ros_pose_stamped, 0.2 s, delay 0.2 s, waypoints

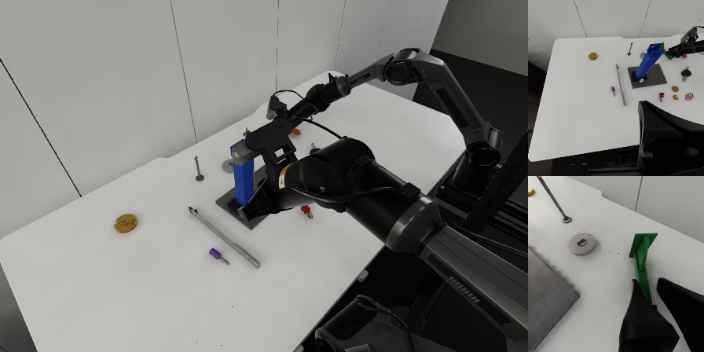R 560 -111 37, 56 45 -70, 62 -78 0, 29. L 222 257 292, 65 -9 -76, -11 -99 3, 0. Camera -30 517 686, 50 -52 -69, -72 -69 0
right_pose: {position: {x: 0.5598, y: -0.1111, z: 0.0373}, orientation: {x: -0.869, y: -0.305, z: -0.368, w: 0.128}}
right_gripper: {position: 0.0293}
left_pose: {position: {x: 0.2221, y: 0.2574, z: 0.2919}, orientation: {x: 0.937, y: -0.047, z: 0.346, w: 0.032}}
left_gripper: {position: 0.0000}

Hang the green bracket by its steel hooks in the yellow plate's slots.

right_pose: {position: {x: 0.5722, y: -0.1040, z: 0.0209}, orientation: {x: -0.870, y: -0.305, z: -0.366, w: 0.127}}
right_gripper: {position: 0.0299}
left_pose: {position: {x: 0.2226, y: 0.2572, z: 0.2918}, orientation: {x: 0.937, y: -0.046, z: 0.345, w: 0.032}}
